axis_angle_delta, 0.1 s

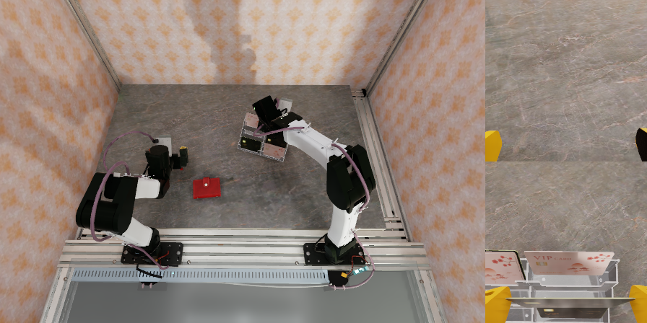R 435 -130 148, 66 -21 -72, -30 -96 1, 84. L 372 289 64, 88 9 -47, 8 -100 -3, 93. Camera -165 1 938, 49 0 -87, 1 -100 0

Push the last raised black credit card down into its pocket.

right position: 0.4 -0.4 -1.0; rotation: -0.09 -0.28 -0.96 1.5; gripper: 8.2
left position: 0.0 0.0 0.0; rotation: 0.14 -0.93 0.35 0.1
